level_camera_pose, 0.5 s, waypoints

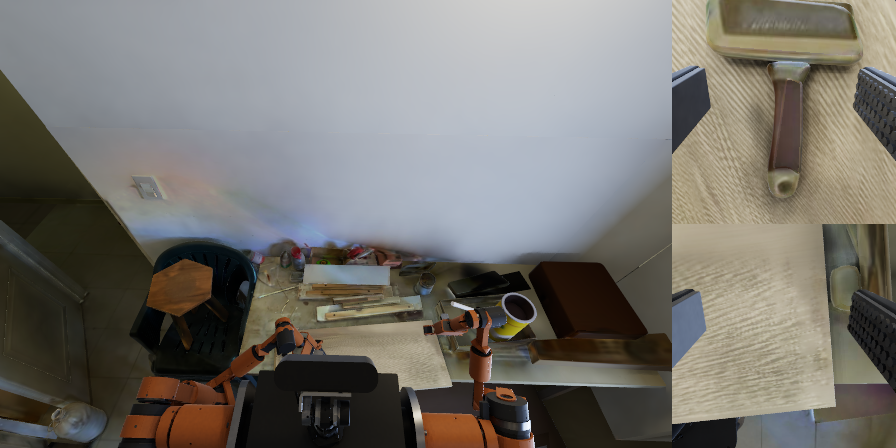R 398 1137 441, 0 97 25, 100 1 -2, 72. L -47 1243 354, 35 93 -12, -29 -1 -96, 71. Camera 1319, 1 75 66, 100 -1 0
R599784360500597525600501498072 L488811338535593488471499404071

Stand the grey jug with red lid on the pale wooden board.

R599784360500597525600500497072 L488804340536593488471499404072
